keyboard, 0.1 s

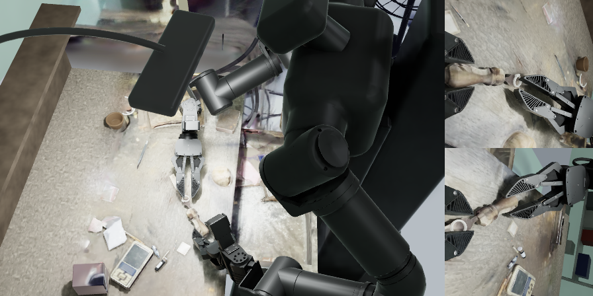R -96 1143 616, 1 45 -89, -99 -10 -6, 21. L -46 1151 508, -44 57 69, 84 0 54, 32. Camera 1174, 1 83 56, 100 -1 0

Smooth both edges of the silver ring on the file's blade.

R> a3 w6 x21 L> x32
